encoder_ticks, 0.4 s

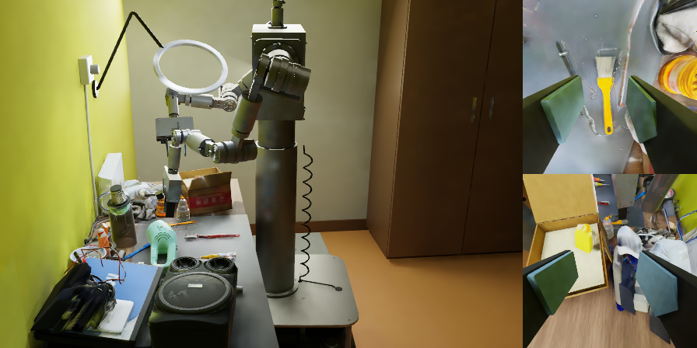R joints 139 -79 -106 -51 64 99 -88, 408 -146 197, -13 68 -72, 98 19 0, 59. L joints -108 -110 147 -62 4 86 -76, 404 123 58, 14 4 -99, 28 -96 0, 41. Torso joints 93. Base. Camera 62 1986 883, 0 -94 -34, -100 0 0
3633,1152,838,1463,2778,3180,1046,59,824,802,3723,1338,2088,3027,1188,41,93,0,0,2048

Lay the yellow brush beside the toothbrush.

3633,1152,838,1463,2778,3180,1046,60,825,796,3716,1428,2093,2947,1174,42,93,0,0,2048
